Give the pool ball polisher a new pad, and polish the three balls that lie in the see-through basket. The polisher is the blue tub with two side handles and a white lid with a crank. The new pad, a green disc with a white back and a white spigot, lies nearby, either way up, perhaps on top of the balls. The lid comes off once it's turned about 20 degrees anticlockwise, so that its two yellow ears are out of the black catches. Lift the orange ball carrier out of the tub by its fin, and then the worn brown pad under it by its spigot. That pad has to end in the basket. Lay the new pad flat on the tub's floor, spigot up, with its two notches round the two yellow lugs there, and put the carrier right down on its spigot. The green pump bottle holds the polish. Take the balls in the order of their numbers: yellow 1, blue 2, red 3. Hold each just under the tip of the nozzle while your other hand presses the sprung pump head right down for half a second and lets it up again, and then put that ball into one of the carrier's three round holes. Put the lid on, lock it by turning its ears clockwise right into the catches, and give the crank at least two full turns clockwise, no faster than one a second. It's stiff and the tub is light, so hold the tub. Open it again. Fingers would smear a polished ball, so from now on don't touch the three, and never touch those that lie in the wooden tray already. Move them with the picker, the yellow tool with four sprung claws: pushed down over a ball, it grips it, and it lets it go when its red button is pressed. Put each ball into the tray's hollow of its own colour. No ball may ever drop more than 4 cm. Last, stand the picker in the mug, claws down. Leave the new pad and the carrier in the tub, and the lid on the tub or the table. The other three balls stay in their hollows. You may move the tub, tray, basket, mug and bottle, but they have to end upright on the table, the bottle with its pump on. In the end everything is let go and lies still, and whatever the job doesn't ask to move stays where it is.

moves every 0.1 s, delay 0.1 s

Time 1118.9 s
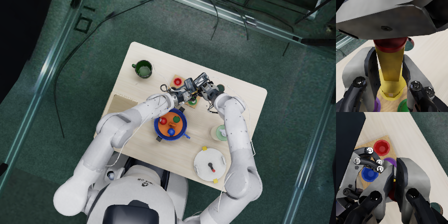C585 R533832319450563559576500565000e566757211 L540849315586531540543499410025e448766260

R507479493 L500480502
R509473490 L496481499501501500490
R509468489 L492484493
R507477493 L494492494
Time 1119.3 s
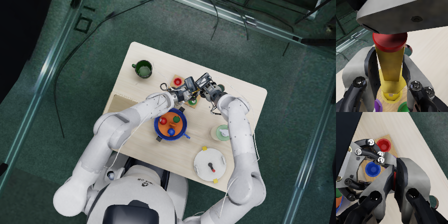C585 R535824316450564558576501565000e567752207 L539841315587530540542500409025e447760259

R508481493 L489495485499503500490
R509481489 L482493475499506500490
R510478490 L480493475499506501490
R511481489 L479496475500505501490
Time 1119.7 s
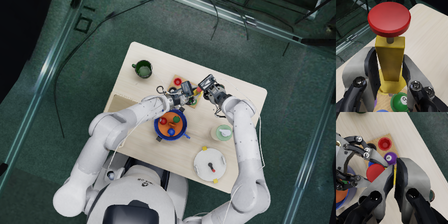C585 R538816313450564558576500565000e569747202 L535837307589529535536500407025e445753259

R512484487 L478497472500506501490
R514484486 L476499469499507502490e485484502
R509489490 L483499480499504501490e487490502
R505495496 L485500479499504500490
